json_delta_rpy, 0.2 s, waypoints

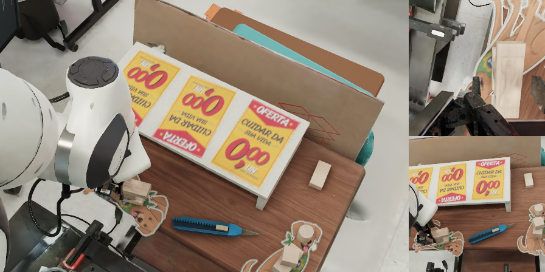R 433 126 82, -3 1 -100, 95 31 -2, 56. Camera 173 -236 962, 43 28 -86, 55 -83 0

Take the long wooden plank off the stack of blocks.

{"arm": {"position": {"x": 9.0, "y": -0.8, "z": -10.9}, "rotation": {"roll": -0.8, "pitch": -1.5, "yaw": -0.5}, "grip": 0.64}}
